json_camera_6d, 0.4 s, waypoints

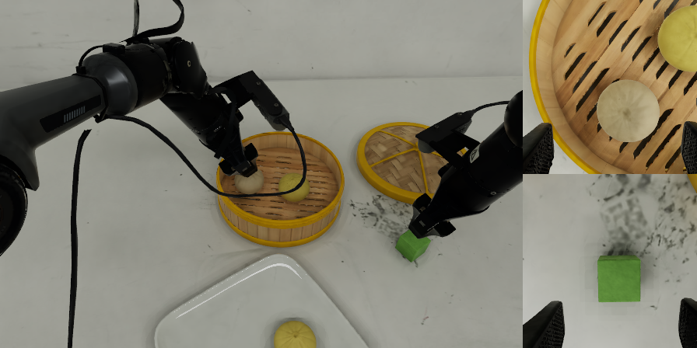R 242 60 530, -13 52 84, 82 -42 38, 61. L -37 -35 601, 31 38 87, 49 72 -49, 69. Camera 526, -1 -69 -72
{"right": {"position": [0.242, 0.060, 0.530], "rotation": [-0.558, -0.742, 0.372, 0.820, -0.423, 0.385], "gripper": 0.061}, "left": {"position": [-0.037, -0.035, 0.601], "rotation": [0.817, -0.576, -0.043, 0.486, 0.725, -0.489], "gripper": 0.069}}

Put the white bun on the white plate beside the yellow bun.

{"right": {"position": [0.242, 0.060, 0.530], "rotation": [-0.558, -0.742, 0.371, 0.820, -0.425, 0.383], "gripper": 0.059}, "left": {"position": [-0.023, 0.004, 0.656], "rotation": [0.817, -0.576, -0.034, 0.484, 0.715, -0.504], "gripper": 0.070}}
